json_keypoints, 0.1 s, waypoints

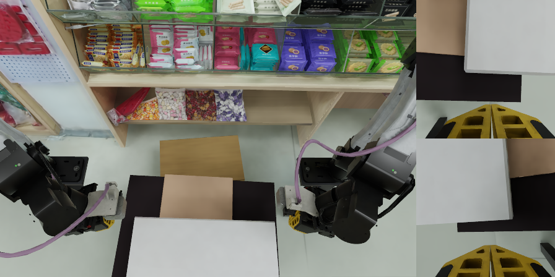R -153 -237 591, -16 50 -85, 97 -8 -23, 0. L -148 189 584, -14 -49 -86, -98 -3 18, 0. Camera -276 -25 1260, 45 -2 -89, 0 -100 2
{"right": {"points": [-133.8, -297.3, 693.5, -162.9, -236.7, 593.6, -143.5, -238.3, 589.0]}, "left": {"points": [-131.0, 247.5, 687.3, -157.4, 188.4, 585.7, -137.7, 189.1, 582.2]}}

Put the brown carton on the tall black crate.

{"right": {"points": [-88.6, -297.7, 690.3, -109.9, -243.5, 584.9, -90.2, -245.7, 581.7]}, "left": {"points": [-89.1, 252.5, 688.0, -110.8, 198.6, 582.5, -91.2, 200.8, 579.3]}}
